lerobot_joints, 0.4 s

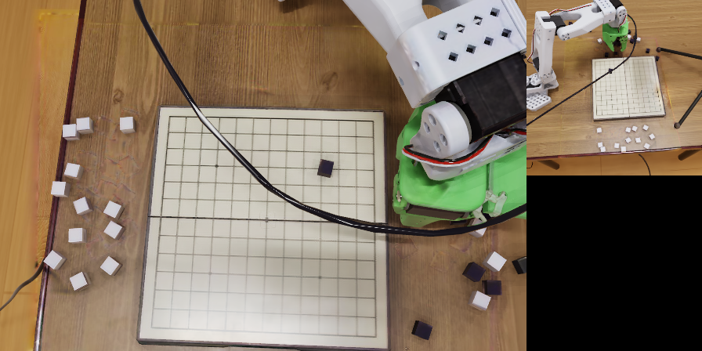R joints -26 22 -16 83 -31, 221 103 48, 1 2 -100, -99 13 -1, 19. Camera 297 14 417, -24 -5 -97, -3 100 -4
{"j1.pos": -26.0, "j2.pos": 22.0, "j3.pos": -16.2, "j4.pos": 82.5, "j5.pos": -30.6, "grip.pos": 17}

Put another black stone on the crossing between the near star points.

{"j1.pos": -28.2, "j2.pos": 26.3, "j3.pos": -17.7, "j4.pos": 80.7, "j5.pos": -31.2, "grip.pos": 17}
